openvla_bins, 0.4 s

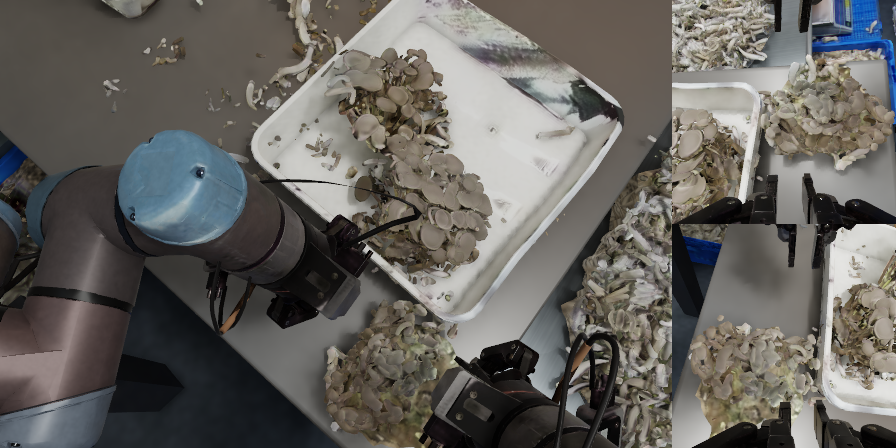R 140 170 582, -12 -5 99, 55 -83 3, 21. L 4 75 621, 38 33 86, -59 81 -5, 22. Camera 808, -1 -33 -94

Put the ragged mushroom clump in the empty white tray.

128 133 135 128 128 128 61 128 133 134 128 128 128 62
